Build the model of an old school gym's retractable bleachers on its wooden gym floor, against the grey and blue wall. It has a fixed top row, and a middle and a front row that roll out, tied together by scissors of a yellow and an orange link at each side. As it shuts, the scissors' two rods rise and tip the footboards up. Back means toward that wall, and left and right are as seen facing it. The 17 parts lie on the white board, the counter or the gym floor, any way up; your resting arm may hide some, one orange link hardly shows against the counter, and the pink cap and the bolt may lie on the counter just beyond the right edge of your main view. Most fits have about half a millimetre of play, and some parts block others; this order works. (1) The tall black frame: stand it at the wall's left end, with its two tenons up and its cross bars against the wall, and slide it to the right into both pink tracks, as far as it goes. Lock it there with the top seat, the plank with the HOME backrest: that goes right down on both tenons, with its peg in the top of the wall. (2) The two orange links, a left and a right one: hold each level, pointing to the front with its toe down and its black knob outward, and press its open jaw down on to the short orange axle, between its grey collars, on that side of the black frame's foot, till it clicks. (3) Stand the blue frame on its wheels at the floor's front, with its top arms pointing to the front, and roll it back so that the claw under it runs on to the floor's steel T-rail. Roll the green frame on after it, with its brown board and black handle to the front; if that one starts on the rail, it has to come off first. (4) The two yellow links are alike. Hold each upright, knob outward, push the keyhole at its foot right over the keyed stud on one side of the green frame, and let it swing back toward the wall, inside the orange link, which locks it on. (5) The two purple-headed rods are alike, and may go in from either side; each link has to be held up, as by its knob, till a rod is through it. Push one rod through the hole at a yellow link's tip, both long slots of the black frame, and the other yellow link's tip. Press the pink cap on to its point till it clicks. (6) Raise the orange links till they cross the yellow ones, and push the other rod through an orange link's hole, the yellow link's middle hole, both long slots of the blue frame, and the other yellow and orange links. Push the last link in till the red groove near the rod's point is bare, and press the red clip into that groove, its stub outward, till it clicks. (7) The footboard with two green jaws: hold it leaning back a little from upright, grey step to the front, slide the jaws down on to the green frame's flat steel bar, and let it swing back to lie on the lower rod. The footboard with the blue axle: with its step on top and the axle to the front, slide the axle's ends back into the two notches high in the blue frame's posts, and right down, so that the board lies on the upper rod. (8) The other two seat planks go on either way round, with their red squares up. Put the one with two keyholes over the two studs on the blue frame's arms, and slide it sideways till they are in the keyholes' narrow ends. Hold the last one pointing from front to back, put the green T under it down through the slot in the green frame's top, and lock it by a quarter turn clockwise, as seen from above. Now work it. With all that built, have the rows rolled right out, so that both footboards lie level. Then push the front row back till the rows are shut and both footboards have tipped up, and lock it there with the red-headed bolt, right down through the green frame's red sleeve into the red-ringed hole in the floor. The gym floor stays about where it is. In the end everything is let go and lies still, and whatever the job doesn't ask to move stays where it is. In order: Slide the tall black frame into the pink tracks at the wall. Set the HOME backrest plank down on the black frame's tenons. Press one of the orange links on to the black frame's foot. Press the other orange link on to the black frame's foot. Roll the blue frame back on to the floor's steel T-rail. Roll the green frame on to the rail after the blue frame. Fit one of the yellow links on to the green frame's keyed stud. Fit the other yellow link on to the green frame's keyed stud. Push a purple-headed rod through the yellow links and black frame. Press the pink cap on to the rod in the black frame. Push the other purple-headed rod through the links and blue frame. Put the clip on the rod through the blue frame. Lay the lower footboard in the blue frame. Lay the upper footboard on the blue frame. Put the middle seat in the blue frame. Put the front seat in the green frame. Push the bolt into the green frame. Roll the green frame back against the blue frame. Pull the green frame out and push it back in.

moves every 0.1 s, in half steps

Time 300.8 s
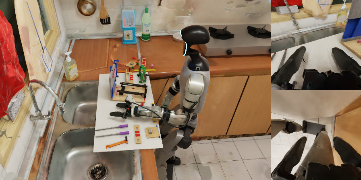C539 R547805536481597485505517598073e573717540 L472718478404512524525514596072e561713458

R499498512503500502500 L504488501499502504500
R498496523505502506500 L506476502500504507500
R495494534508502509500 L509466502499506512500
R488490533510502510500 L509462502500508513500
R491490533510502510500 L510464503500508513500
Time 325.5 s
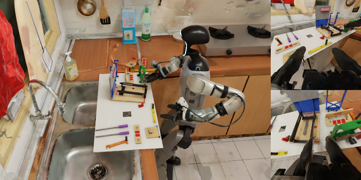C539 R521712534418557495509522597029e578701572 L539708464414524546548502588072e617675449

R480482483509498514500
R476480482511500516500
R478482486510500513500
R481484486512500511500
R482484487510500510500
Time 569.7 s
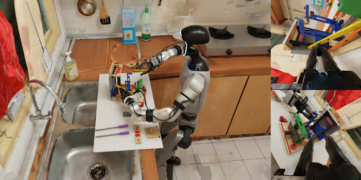C539 R506695535418529451445439557028e583682582 L482705502460508591523597502008e539695445

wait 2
L497506500498500493492
L493512502496500485492
L492514501496498482492
L492518501497498480492
L492520501496500479492
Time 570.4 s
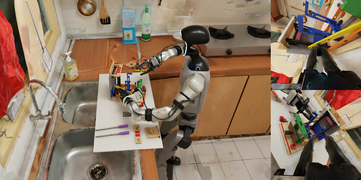C539 R506695535418529451445439557028e583682582 L480706502461513591532595500008e538694446

L493516502498500483492
L494518501498500483492
L494520501498500483493
L497518500496500485493
L497518500498500483493
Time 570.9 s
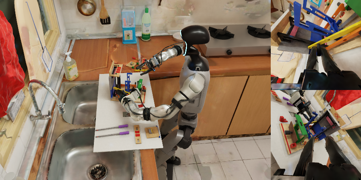C539 R506695535418529451445439557028e583682582 L479708502462519591542591498008e536693449

L497520500497500480493
L494520501498500483493
L497518500498500483493
L497518500498500483493
L499514502497500488493
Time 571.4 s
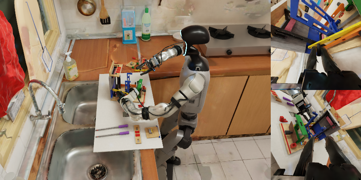C539 R506695535418529451445439557028e583682582 L478711503465524590552585498008e534692451

L500512500498500493493
L502508501
L502506501
L502506501
L502506501
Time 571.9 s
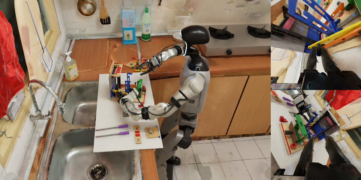C539 R506695535418529451445439557028e583682582 L478712502465525590554584497008e534692451

L502504501
L502504501
hold
L500500500500500500516
L498498499500498500516
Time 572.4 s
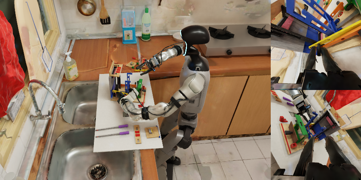C539 R506695535418529451445439557028e583682582 L478712502465526590554584497016e534692451

L498498499500498500512
hold
hold
hold
hold
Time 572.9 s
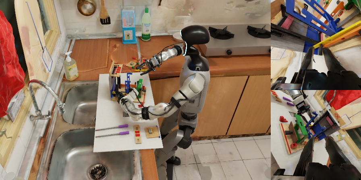C539 R506695535418529451445439557028e583682582 L478712502464526590554584497023e534693451

hold
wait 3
R500498497506494502500 L503496490
R499496494511490506500 L508492479
R500496493517486508500 L512488474
R499498494515486506500 L511488478
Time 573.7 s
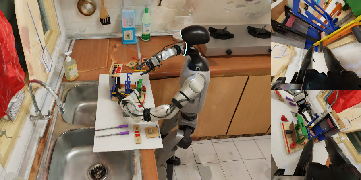C539 R506694534420529448443435551028e583681582 L479711499464526589555584498023e536693448

R501502496516486505500 L511488478
R501506496519486504500 L512488474
R502508494519486504500 L515488474
R501508496519486504500 L514488475
R504510498519486502500 L506484479507498500500
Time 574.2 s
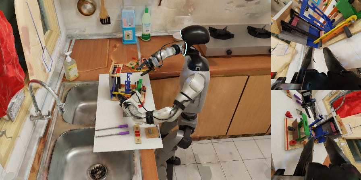C539 R506695532425534443441427534028e581680582 L481709492464526590555584498023e539693443

R503512500519488502500 L498478479513492500500
R503512500520488500500 L494474478517488498500
R503512500519488502500 L492472477518486496500
R502510501514492501500 L494478485514490498500
R502512504514492501500 L495480484511490498500
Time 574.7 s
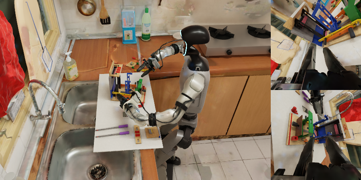C539 R507697532430540442439423520028e580679582 L480705488457517589556582511023e542694440

R502512504517492500500 L496478479512490497500
R502514507520490500500 L496474475516488495500
R502516507520490500500 L496472475518488496500
R501512506516494499500 L498482483512490497500
R502512507516494499500 L497480480512490497500
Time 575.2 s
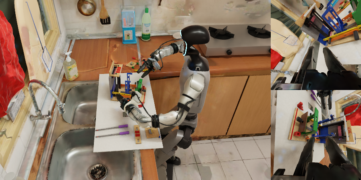C539 R507699532433547442439421506028e579678582 L480700484450510586557578524023e545694438

R503514510518492499500 L498480479514490495500
R503518512521490498500 L499476472518488493500
R502516511523492500500 L499474474518488493500
R502518514524492498500 L500474473519488492500
R502520517524492498500 L502474474520488490500
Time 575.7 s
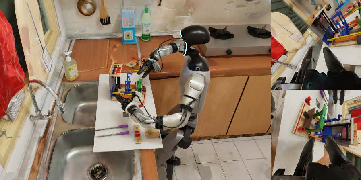C539 R508702534438556446438422490028e578677582 L480696479444502583559571538023e549694435

R503522520527492498500 L502476471521488488500
R501518518521494498500 L502480477516490492500
R502518521524494498500 L505480476516490489500
R502522524528494496500 L508482476518488486500
R501522528531494495500 L508480476520488483500
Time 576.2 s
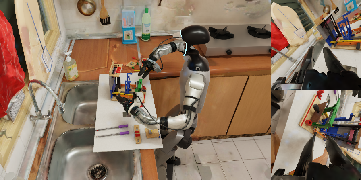C539 R509706537442567454438427472028e577676582 L481693473437498578562558552023e555694431

R502524531529494494500 L510482480520490483500
R503522532529494494500 L510486483519492482500
R502522534529496494500 L512490484517494480500
R501514526520498497500 L507492488511494486500
R500514527520498497500 L509496492511496486500
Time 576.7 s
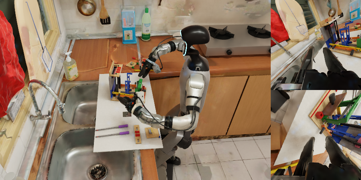C539 R509709542446576464437435457028e576675582 L484690471433497574566543561023e559692428

R500514530522498497500 L512500494510496483500
R501514536526498495500 L515502494513496480500
R500512530522498497500 L512500494510496483500
R501510533522500497500 L512502497509496484500
R501510536524500495500 L514504498509498482500
